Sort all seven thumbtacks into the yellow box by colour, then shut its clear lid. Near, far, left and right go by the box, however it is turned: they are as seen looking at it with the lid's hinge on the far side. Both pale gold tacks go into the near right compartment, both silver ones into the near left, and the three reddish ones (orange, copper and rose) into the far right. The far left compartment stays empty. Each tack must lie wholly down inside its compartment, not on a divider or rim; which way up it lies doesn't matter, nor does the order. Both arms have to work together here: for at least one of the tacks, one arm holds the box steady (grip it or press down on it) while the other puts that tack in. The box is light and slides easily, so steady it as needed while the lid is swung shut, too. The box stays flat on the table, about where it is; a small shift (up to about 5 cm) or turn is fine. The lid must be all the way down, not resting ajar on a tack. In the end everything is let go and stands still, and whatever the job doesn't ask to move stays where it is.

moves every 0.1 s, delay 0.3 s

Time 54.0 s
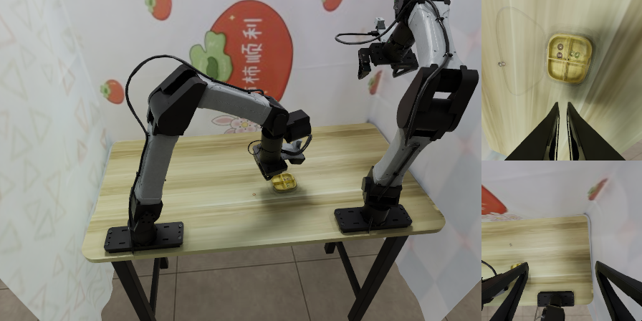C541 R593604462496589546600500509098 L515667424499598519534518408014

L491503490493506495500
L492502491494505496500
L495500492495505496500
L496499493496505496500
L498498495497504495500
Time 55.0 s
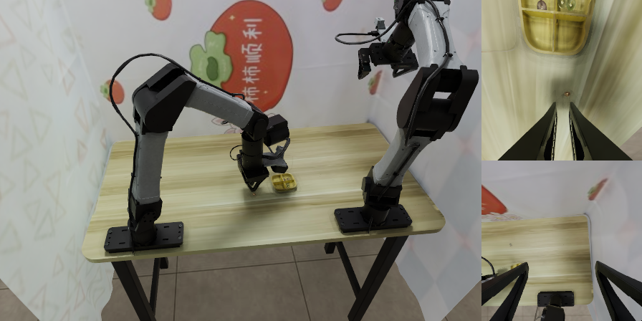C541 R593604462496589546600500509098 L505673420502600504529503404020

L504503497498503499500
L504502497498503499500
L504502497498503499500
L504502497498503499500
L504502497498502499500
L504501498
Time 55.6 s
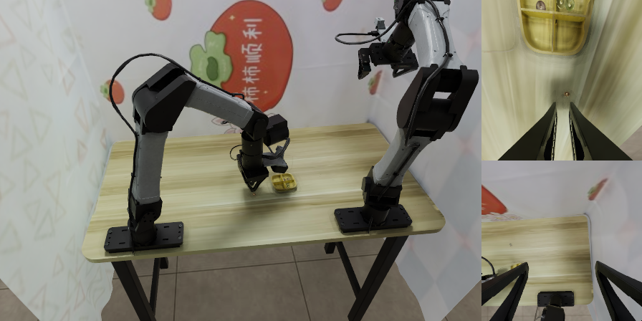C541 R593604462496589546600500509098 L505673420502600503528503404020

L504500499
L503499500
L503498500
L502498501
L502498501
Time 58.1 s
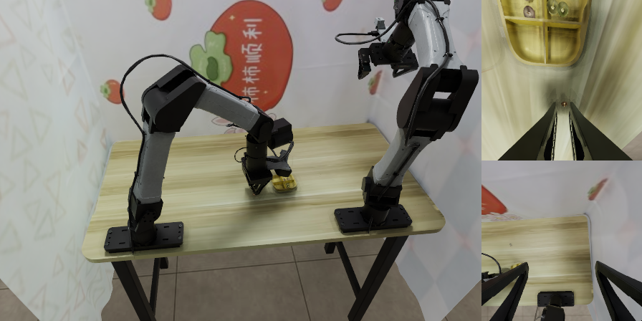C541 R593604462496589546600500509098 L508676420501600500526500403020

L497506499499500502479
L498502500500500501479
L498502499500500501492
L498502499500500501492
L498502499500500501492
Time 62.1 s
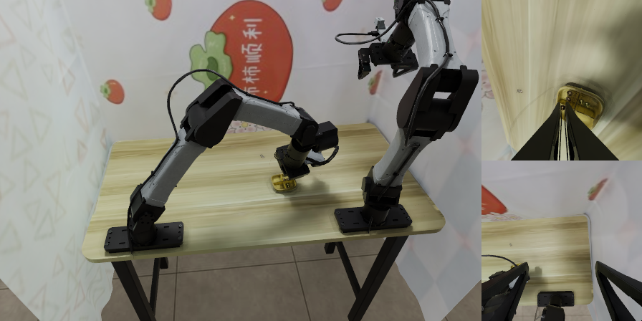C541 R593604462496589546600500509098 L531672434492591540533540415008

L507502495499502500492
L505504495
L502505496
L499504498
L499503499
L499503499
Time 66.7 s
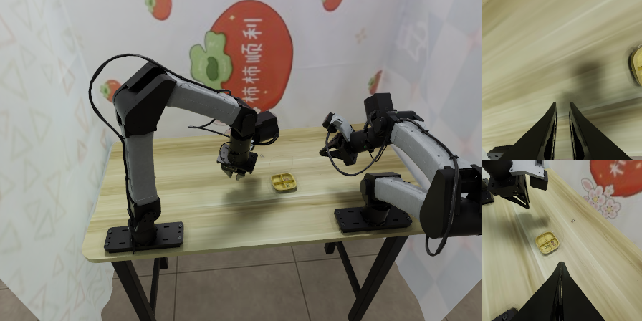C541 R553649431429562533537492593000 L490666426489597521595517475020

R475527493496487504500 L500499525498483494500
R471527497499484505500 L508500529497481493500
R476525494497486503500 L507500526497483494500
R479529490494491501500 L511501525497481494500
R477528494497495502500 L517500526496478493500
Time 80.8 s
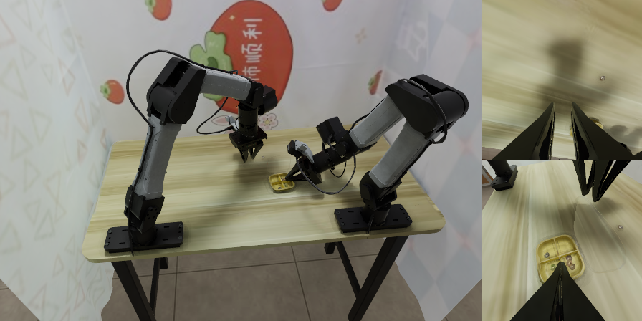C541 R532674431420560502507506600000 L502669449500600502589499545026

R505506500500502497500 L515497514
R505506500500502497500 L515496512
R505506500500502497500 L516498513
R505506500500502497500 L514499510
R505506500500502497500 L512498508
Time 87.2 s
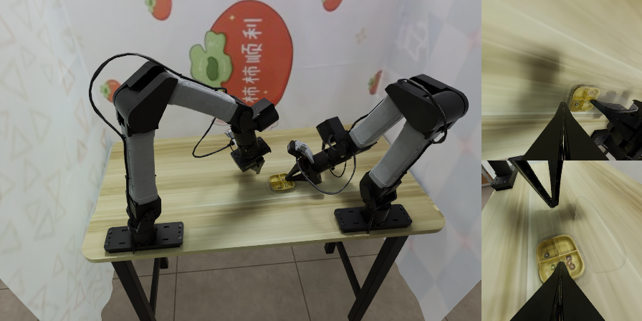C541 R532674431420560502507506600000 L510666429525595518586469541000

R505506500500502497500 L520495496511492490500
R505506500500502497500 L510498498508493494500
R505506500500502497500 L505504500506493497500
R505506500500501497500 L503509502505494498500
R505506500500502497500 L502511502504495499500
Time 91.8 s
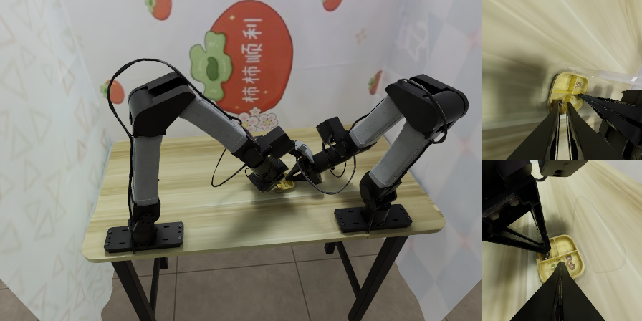C541 R532674431420560502507506600000 L524674425537585538574448543013

R505506500500501497500 L496455495504500491487
R505506500500501497500 L492458499502500494486
R504506500500501497500 L491467502501501497500
R504506500500502497500 L495469504501501496500
R504506500500502497500 L501473504502502495500
R505506500500502497500 L507476502502503494500
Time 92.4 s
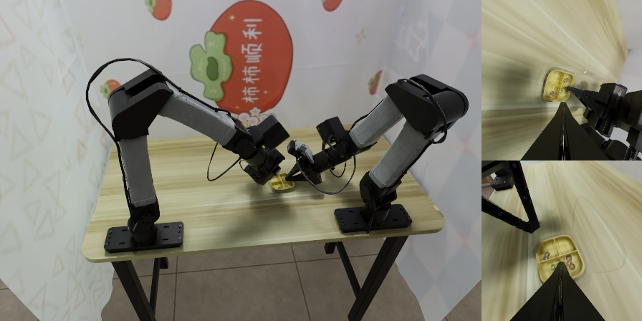C541 R532674431420560502507506600000 L521663424541582541571444543000

R505506500500502497500 L509480500502504495500
R505506500500501497500 L509481500501503495500
R504506500500501497500 L509481499501503495500
R504506500500502497500 L509481500501503495500
R505506500500502497500 L508484499501503495500
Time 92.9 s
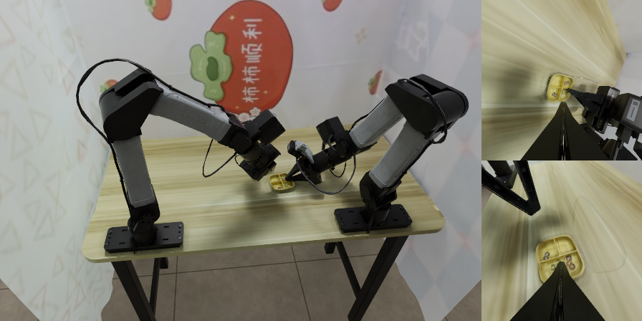C541 R532674431420560502507506600000 L518661425540582541571444543000

R505506500500502497500 L505491499501502497500
R505506500500501497500 L502498499
R504506500500501497500
R504506500500502497500
R504507500500502497500 L505490508496507499500
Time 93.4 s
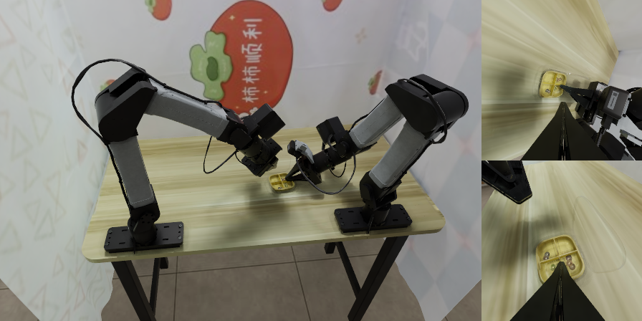C541 R532674431420560502507506600000 L520656425544580541569441541000

R505508500500501497500 L509481517492513499500
R505508500500501497500 L509481528489519498500
R505508500500502497500 L509491529487523498500
R505508500500502496500 L504507527485527500500
R505508500500502496500 L504512525484528499500
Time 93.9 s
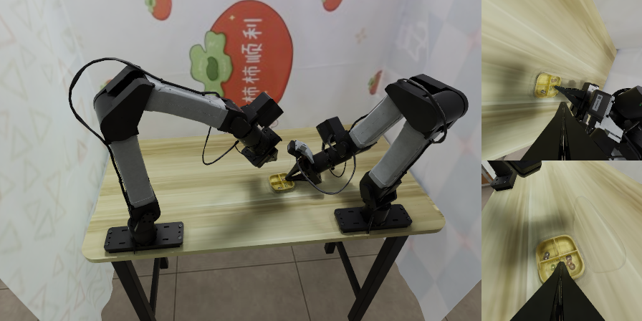C541 R531674431420560502507506600000 L521650431547580536570441540000

R505508500500502496500 L505517525488525497500
R505508500500502496500 L506522525491521496500
R505508500500502496500 L505533512494515498500
R505508500500502496500 L504541503495510499500
R504500503503502498500 L504541492497506500500
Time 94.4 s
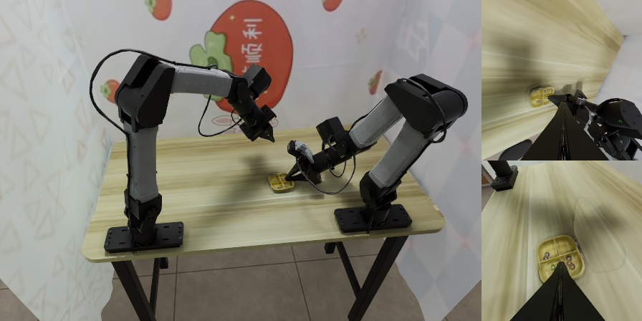C541 R531674431420560502507506600000 L521650448554584511578446532000

R502493505506502500500 L500545483495503502500
R511481505506502500500 L498539472493502504500
R518470501504501500500 L499530466493501504500
R512467505506499503500 L502521468494501503500
R511461512511496507500 L501512470495499503500
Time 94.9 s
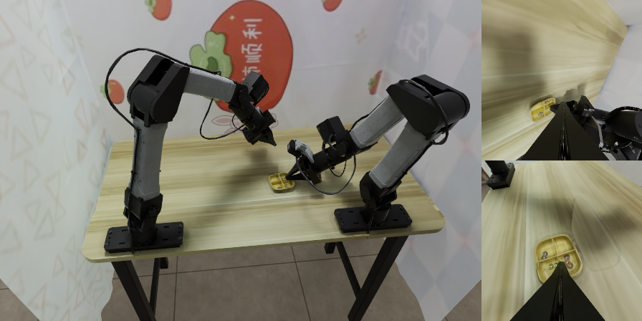C541 R533674431422562504509505599000 L523658451558581506578442524000

R518460510510495508500 L501504474497498502500
R523458507510494509500 L501501473498498502500
R521457509514492511540 L502505469498498502500
R521459510517491511540 L501511466498497503500
R511468511518491511533 L500520466497497503500
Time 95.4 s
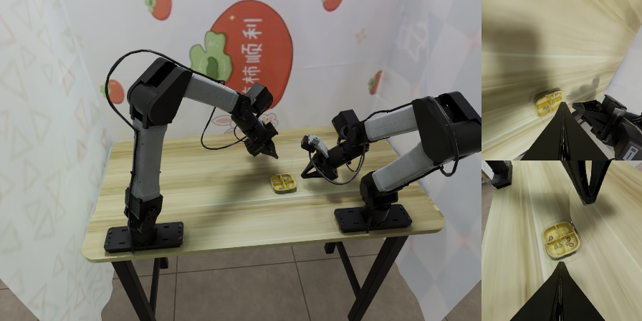C541 R544668428426567503515513598000 L525662442557582501579444524000

R501476512518491509510 L498525471497496504500
R495482510515493508505 L495524479497496504500
R495484509510496507500 L494524484497496504500
R496485509508498507500 L494524487498497504500
R496485508507499506500 L494525487498497504500
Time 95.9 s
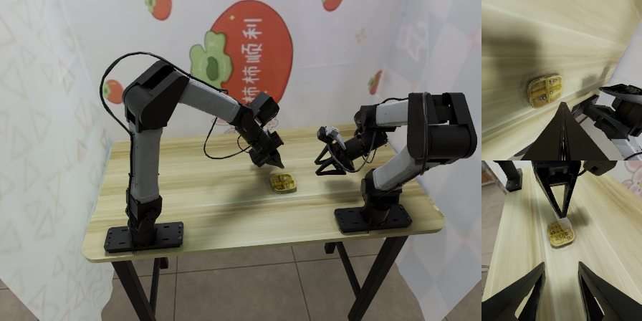C541 R552661428423564503510508599049 L528664431559581501579443523000

R496487506506499505500 L493525487497498505500
R497491504504500504500 L492525488497498505500
R498495502 L492526490497498505500
R499498501 L492528490497498506500
L491530490496498506500
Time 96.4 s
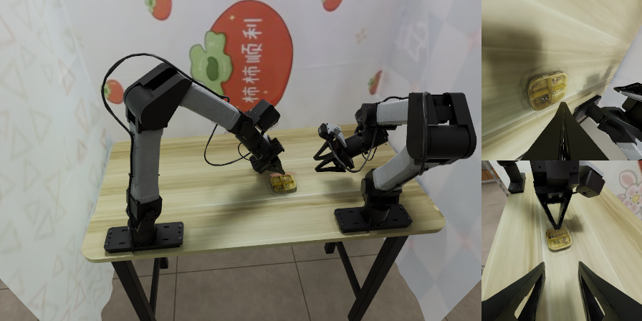C541 R551658430420560505507502600049 L529667429560580502578442523000

L491531490496498507500
L490529490496498507500
L491526490496498506500
L491523490496498506500
L491523490496498506500
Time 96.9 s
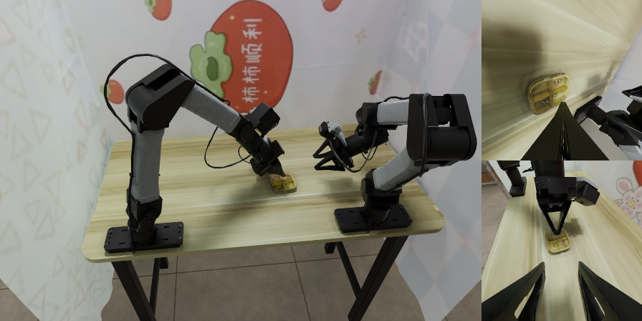C541 R551657430419558505507500600049 L529669429560580503577441523000

L491523490496498506500
L491523490496498506500
L492519492497499505500
L495510496498499503500
L498505498
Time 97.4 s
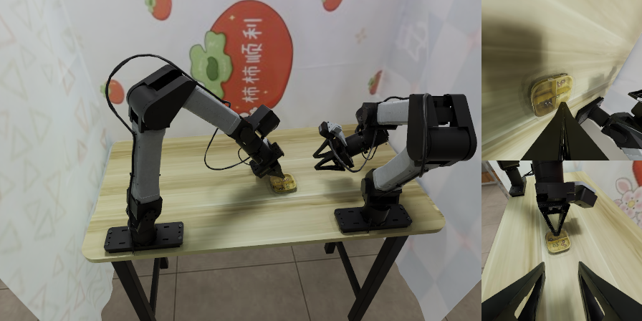C541 R551657430419558506507500600049 L528671428559581502578443524000

L498505498
L498504498
L498504498
L498504499
L498504499
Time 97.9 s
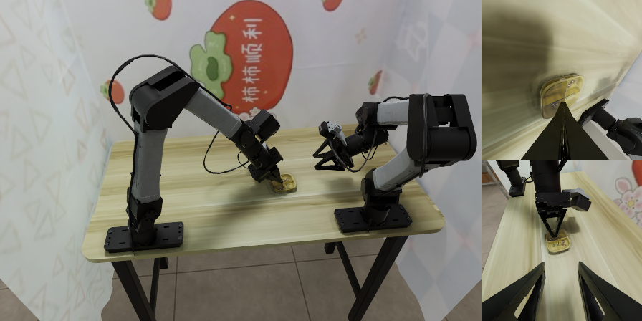C541 R551657431419558506508500600049 L527674427557582502579445526000

L498504498
L498504499
L498504499
L499497500501500500500
L500490500502500498500
L503476502504500495514
L504462504506500492510
L499449505506500492526
L495438506505500493518
L488434511505500492529
L484432517507500490520
L493442519508501489509
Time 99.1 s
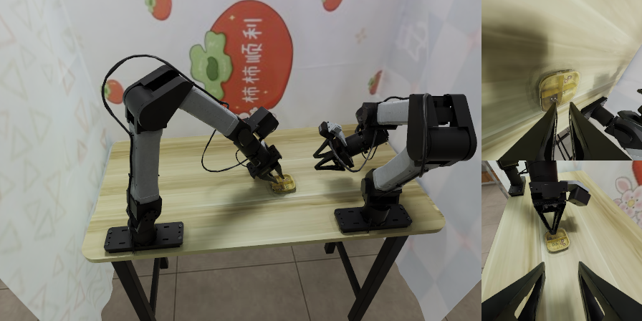C541 R551657431419559506508500600049 L525670425556583502579445526024

L503453515508502488500
L509464509506504490500
L509467509505503491500
L509467509504502491500
L509467509504502491500
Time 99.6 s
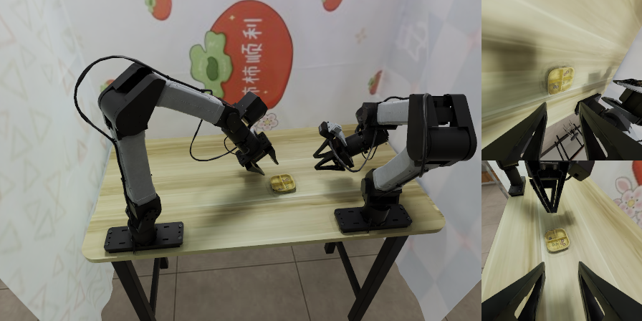C541 R551657431419559506508500600049 L518660427556583505579445527048

L508471508504502492500
L505480504503502494500
L502492501
hold
hold
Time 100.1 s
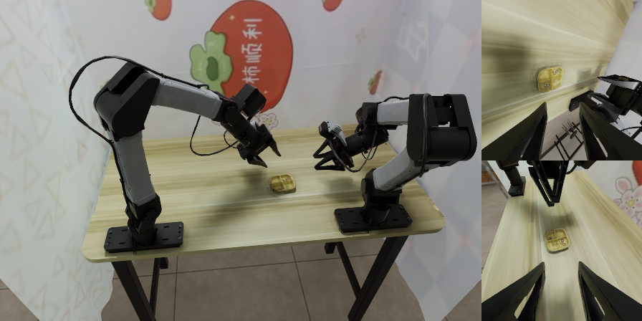C541 R551657431419559506508500600049 L520653429562579506576439524048

hold
hold
hold
hold
hold
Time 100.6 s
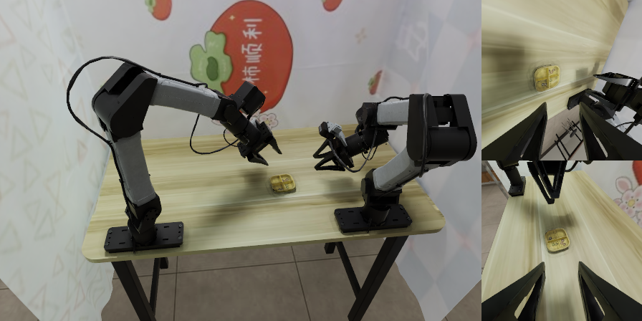C541 R551657430419559506508501600049 L520652429563577506575438523048

hold
hold
hold
hold
hold
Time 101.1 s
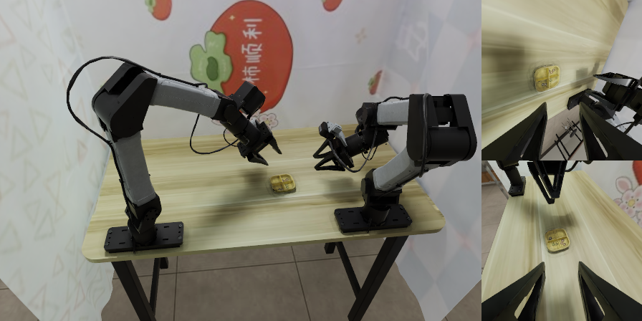C541 R551657430419559506508501600049 L520652429563577506575438523048

hold
hold
hold
hold
hold
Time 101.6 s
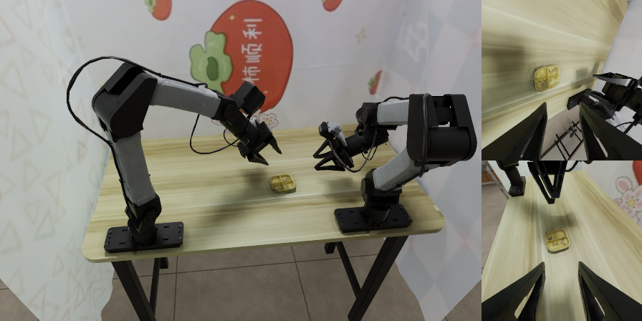C541 R551657430419559506508501600049 L520652429563577506575437523048

done
